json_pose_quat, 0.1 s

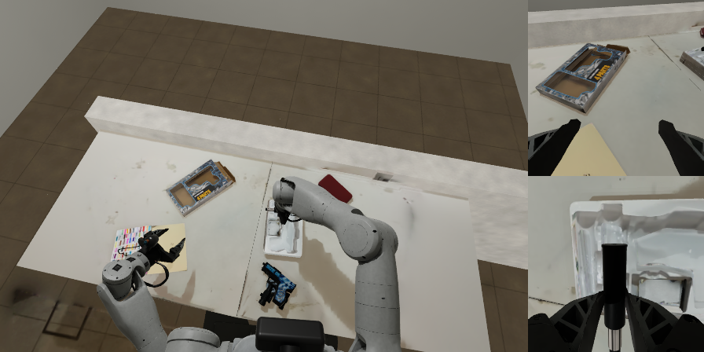R 513 0 85, 15 5 -99, -99 1 -15, 22. L 358 398 153, 74 -33 -59, -39 -92 2, 82. Camera 77 49 1173, 48 3 -88, 8 -100 1
{"right": {"position": [0.513, 0.000, 0.085], "rotation": [0.070, -0.703, 0.706, -0.036], "gripper": 0.022}, "left": {"position": [0.358, 0.398, 0.153], "rotation": [0.099, 0.875, -0.174, 0.442], "gripper": 0.082}}

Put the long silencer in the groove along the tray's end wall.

{"right": {"position": [0.543, -0.025, 0.088], "rotation": [0.060, -0.696, 0.713, -0.058], "gripper": 0.000}}
